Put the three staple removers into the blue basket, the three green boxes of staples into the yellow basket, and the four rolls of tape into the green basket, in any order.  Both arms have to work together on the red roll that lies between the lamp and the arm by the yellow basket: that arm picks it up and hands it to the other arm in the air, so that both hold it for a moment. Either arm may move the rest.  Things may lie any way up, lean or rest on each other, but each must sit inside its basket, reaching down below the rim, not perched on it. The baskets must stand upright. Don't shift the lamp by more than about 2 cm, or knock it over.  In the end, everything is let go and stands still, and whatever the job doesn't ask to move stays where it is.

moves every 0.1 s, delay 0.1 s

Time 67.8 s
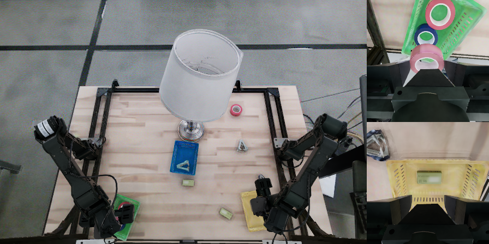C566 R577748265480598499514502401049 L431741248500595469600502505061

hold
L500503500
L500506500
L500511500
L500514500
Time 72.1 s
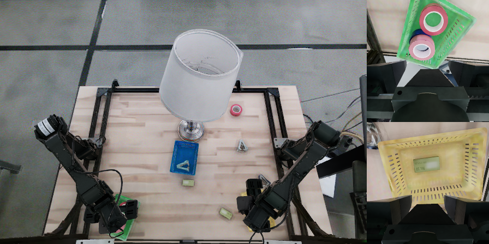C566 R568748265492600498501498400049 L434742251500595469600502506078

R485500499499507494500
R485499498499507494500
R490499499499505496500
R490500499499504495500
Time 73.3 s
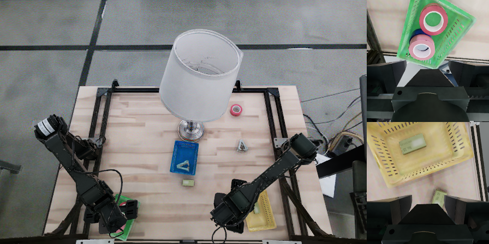C566 R553747263514599493477496403049 L434742251500595469600502506078

R490500499499505496500
R491501499499504495500
R488502498499505494500
R487503498499506494500
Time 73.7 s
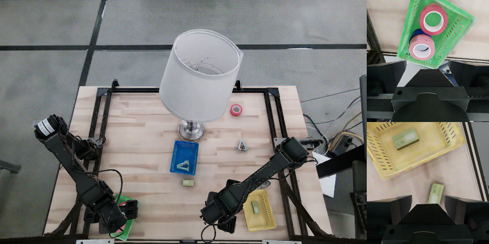C566 R549748263520598490470497405049 L434742251500595469600502506078

R488503498499506495500
R490503498499505495500
R492504499499505496500
R495507499499504496500
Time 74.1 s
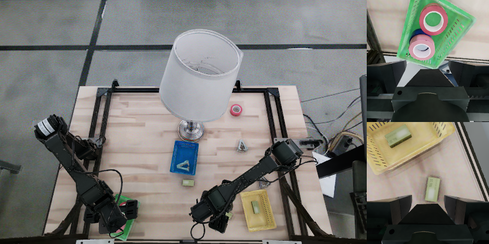C566 R544749262527596488462498407049 L434742251500595469600502506078

R496508498499504496500
R496507498499503496500
R496506499499503497500
R496505499499503498500
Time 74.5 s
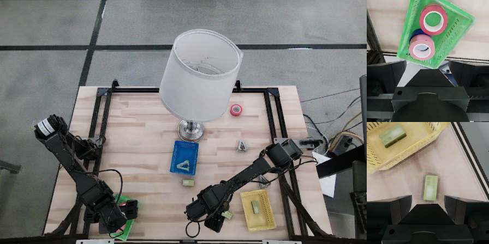C566 R543752262531594485457499410049 L434742251500595469600502506078

R497505499500503498500
R497505499500503498500
R497504499500502498500
R499504499499502498500
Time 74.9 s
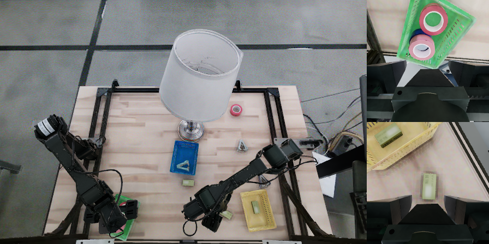C566 R541754261533593483454500411049 L434742251500595469600502506078

R499505499
R500506499500501499500
R500505499500501499500
R501505499
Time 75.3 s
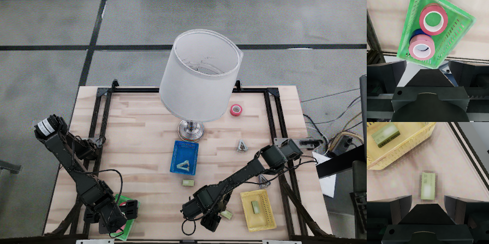C566 R541756261534592482452501412049 L434742251500595468600502506078

R500505499500501498500
R500506500
R500504499500501499500
hold
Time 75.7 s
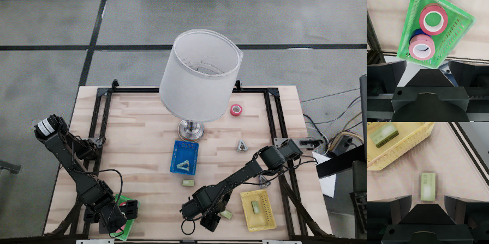C566 R541757261536591482451502413049 L434742251500595468600502506078

hold
hold
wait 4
R500504500
R501507499
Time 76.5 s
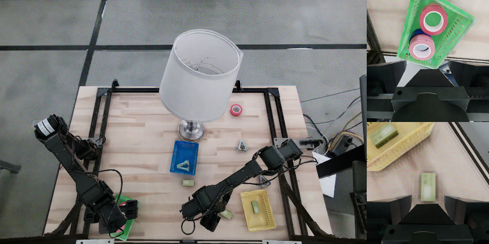C566 R542758261536591482451502413049 L434742251500595468600502506078

R502511498
R502512498
R501509499
R501507499500500500460
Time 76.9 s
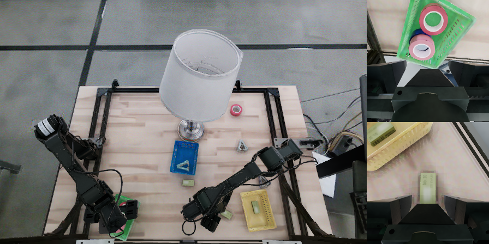C566 R542762260536591482451502413049 L434742251500595468600502506078

R501507499499501500460
R501504499500500500464
R501502500500500500476
R500501499500500500476
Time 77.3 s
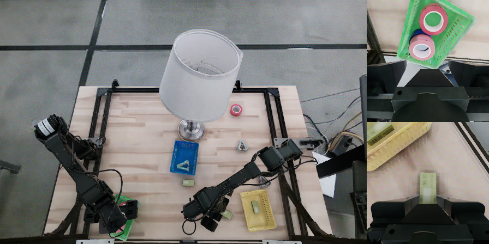C566 R543763261536591481450502413025 L434742251500595468600502506078

R501501500500500500476
R500497500
R499493501
R501489500
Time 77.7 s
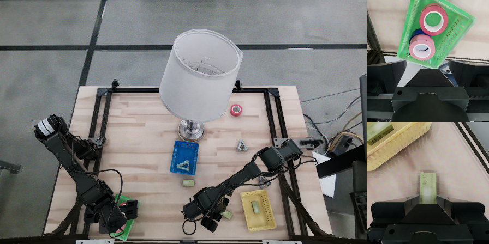C566 R542763260536591481450502413025 L434742251500595468600502506078

R503486500
R504484500
R503488500
R506490500
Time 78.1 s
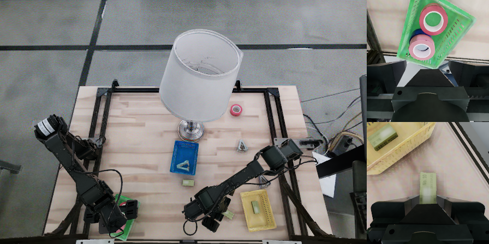C566 R543758261536591481450502413025 L434742251500595468600502506078

R510491498
R507494499
R502497499
hold
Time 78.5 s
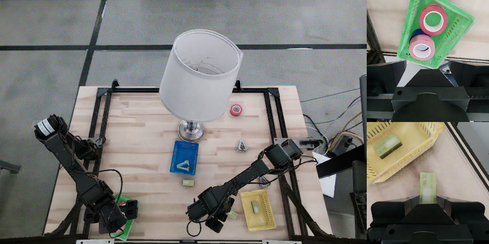C566 R546756260536591482450502413025 L434742251500595468600502506078

hold
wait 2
R500494500
R500489500
R502486500501500501490
